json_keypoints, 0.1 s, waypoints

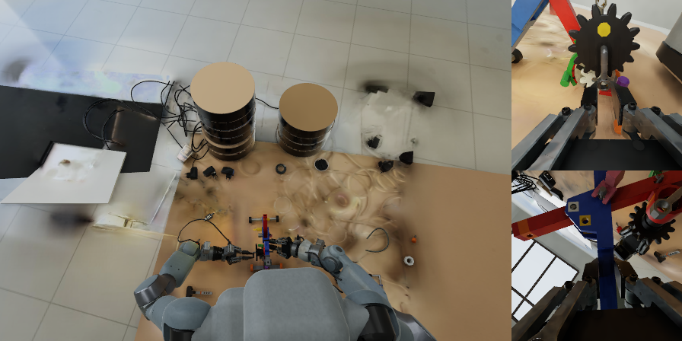R 281 1 222, 31 86 -40, -80 1 -60, 18. L 247 65 82, -8 -97 -24, -97 2 23, 16. Camera 66 52 1517, 40 -2 -92, -5 -100 0
{"right": {"points": [243.5, -102.9, 270.2, 295.8, 0.5, 233.6, 265.6, 0.7, 210.6]}, "left": {"points": [256.3, 181.5, 109.9, 229.6, 65.6, 85.9, 264.6, 64.9, 77.4]}}

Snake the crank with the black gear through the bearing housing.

{"right": {"points": [243.8, -102.8, 270.3, 289.0, 0.9, 228.9, 273.1, 1.0, 216.8]}, "left": {"points": [257.2, 182.7, 109.1, 237.2, 66.2, 86.1, 256.2, 65.9, 79.8]}}
